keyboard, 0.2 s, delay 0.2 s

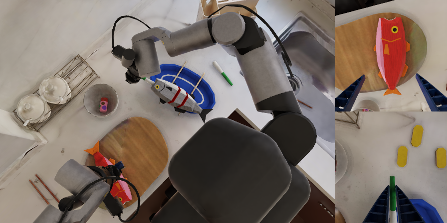R -120 1008 365, -22 97 13, 52 0 85, 11. L -208 943 -33, 0 100 0, -83 0 -56, 99. Camera 1240, 0 98 21, 100 0 0

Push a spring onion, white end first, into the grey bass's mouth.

R> d6 s4 x7 L> x1
